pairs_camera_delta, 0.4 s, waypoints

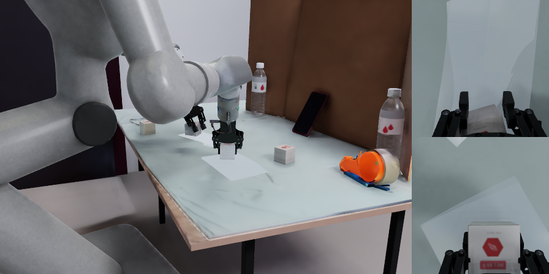R 64 34 1207, 3 69 73, 100 2 -6, 39. L -25 -37 1440, 39 92 -5, -64 23 -73, 34. Camera 416, 0 -96 -29

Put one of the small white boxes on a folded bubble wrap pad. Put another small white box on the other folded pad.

R: position x=+0 y=+0 z=+0 rotation rx=+0.0 ry=-0.4 rz=-0.1 grip=+30 | L: position x=-1 y=+0 z=+0 grip=+35
